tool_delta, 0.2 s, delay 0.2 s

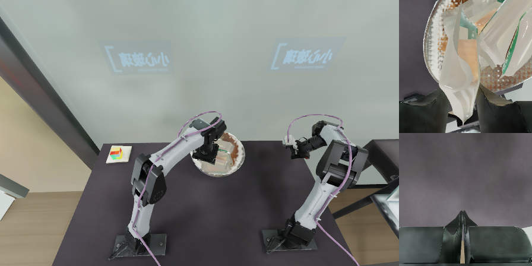R 493 780 506, -46 88 14, 13 -8 99, 0. L 61 690 436, 4 98 19, 30 -19 94, 35. Camera 863, 0 75 66, 100 0 0

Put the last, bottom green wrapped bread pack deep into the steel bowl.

L497494520503498502517
